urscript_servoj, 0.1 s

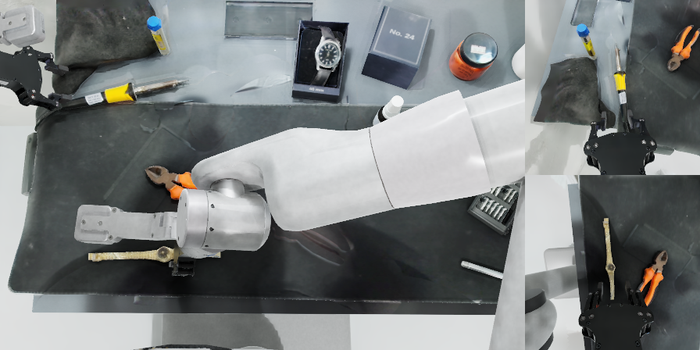R joints 97 11 -112 -114 106 47 -18, 233 104 71, 0 33 -94, 100 -2 0, 44. L joints -52 50 50 -59 -12 6 -80, 493 303 58, 11 -56 -82, -98 -19 0, 43. Camera 145 -24 858, 24 0 -97, -1 -100 -1
servoj([1.6873, 0.1985, -1.9469, -1.9942, 1.8527, 0.8187, -0.3169]) # right
rq_move(96) # right
servoj([-0.9079, 0.8703, 0.8686, -1.0253, -0.2136, 0.1124, -1.3895]) # left
rq_move(100) # left

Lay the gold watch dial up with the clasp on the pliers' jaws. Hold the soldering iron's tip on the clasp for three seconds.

servoj([1.6825, 0.2026, -1.9515, -2.0093, 1.8210, 0.8083, -0.2963]) # right
rq_move(97) # right
rq_move(102) # left
